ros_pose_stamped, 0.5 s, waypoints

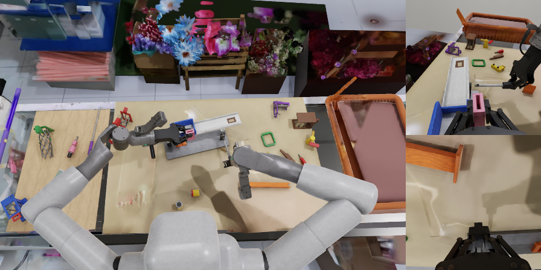R 374 -164 68, 25 6 -97, -22 97 1, 12. L 469 3 172, 18 -95 -26, -97 -21 11, 16. Camera 41 -40 1125, 40 -1 -92, -3 -100 -1
right_pose: {position: {x: 0.3738, y: -0.1638, z: 0.0684}, orientation: {x: -0.111, y: 0.985, z: 0.018, w: 0.127}}
right_gripper: {position: 0.0119}
left_pose: {position: {x: 0.4695, y: 0.0031, z: 0.1717}, orientation: {x: 0.639, y: -0.471, z: 0.445, w: 0.415}}
left_gripper: {position: 0.0161}

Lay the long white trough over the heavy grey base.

right_pose: {position: {x: 0.3738, y: -0.1636, z: 0.0685}, orientation: {x: -0.109, y: 0.986, z: 0.023, w: 0.125}}
right_gripper: {position: 0.0000}
left_pose: {position: {x: 0.4692, y: 0.0026, z: 0.1594}, orientation: {x: 0.638, y: -0.472, z: 0.445, w: 0.415}}
left_gripper: {position: 0.0002}
